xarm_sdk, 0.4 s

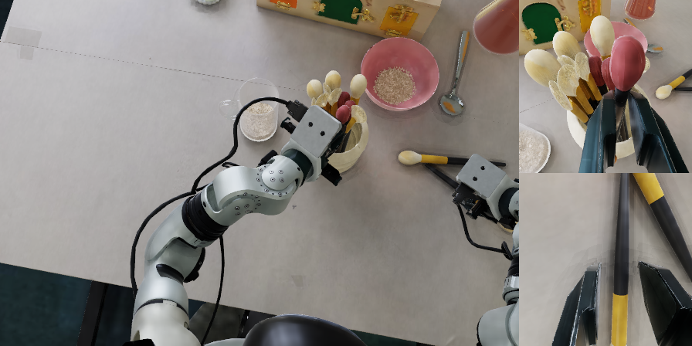R 369 -237 23, 27 34 -90, 91 -40 12, 28. L 381 8 146, 79 -42 -44, -43 -90 7, 10. Camera 91 54 908, 24 6 -97, 25 -97 0
right.set_servo_cartesian([368.9, -236.6, 23.1, 172.1, -24.7, 69.4])
right.set_gripper_position(288)
left.set_servo_cartesian([380.8, 8.4, 145.5, 171.0, -63.4, -17.6])
left.set_gripper_position(102)

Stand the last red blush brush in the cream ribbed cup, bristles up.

right.set_servo_cartesian([368.8, -239.2, 11.0, 171.6, -23.9, 69.3])
right.set_gripper_position(237)
left.set_servo_cartesian([378.0, 8.7, 120.4, 171.2, -63.8, -17.5])
left.set_gripper_position(213)
